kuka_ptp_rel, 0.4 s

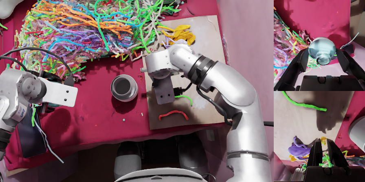R joints -77 -24 67 32 -34 -47 72, 292 -36 46, 5 -2 -100, -10 99 -2, 15. L joints -101 92 -101 -7 -11 5 -73, 253 257 133, -1 1 -100, -96 29 1, 67. Camera 156 -17 718, 14 8 -99, -10 -99 -10

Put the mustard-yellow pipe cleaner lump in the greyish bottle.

R: PTP_REL {A1 -7.61, A2 3.64, A3 -0.14, A4 -1.82, A5 3.55, A6 -2.72, A7 4.96}
R: GRIP(0.0)
L: GRIP(54.8)
